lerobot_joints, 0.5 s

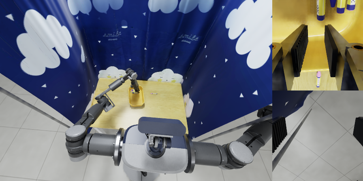R joints -10 35 62 -103 101 144 10, 343 -487 407, -3 2 -100, 65 -76 -4, 74. L joints -141 -93 143 -62 -47 86 -141, 607 106 59, 2 -27 -96, 100 5 1, 20. Camera -74 75 1154, 53 4 -85, 8 -100 0
{"right_j1.pos": -10.5, "right_j2.pos": 35.0, "right_j3.pos": 62.4, "right_j4.pos": -102.6, "right_j5.pos": 100.6, "right_j6.pos": 143.5, "right_j7.pos": 9.6, "right_grip.pos": 99, "left_j1.pos": -140.9, "left_j2.pos": -92.8, "left_j3.pos": 143.1, "left_j4.pos": -62.3, "left_j5.pos": -46.9, "left_j6.pos": 85.9, "left_j7.pos": -140.5, "left_grip.pos": 26}

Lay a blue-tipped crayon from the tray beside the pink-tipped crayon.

{"right_j1.pos": -10.5, "right_j2.pos": 35.0, "right_j3.pos": 62.4, "right_j4.pos": -102.6, "right_j5.pos": 100.6, "right_j6.pos": 143.5, "right_j7.pos": 9.6, "right_grip.pos": 99, "left_j1.pos": -140.5, "left_j2.pos": -92.8, "left_j3.pos": 143.3, "left_j4.pos": -61.7, "left_j5.pos": -46.5, "left_j6.pos": 85.2, "left_j7.pos": -140.2, "left_grip.pos": 28}
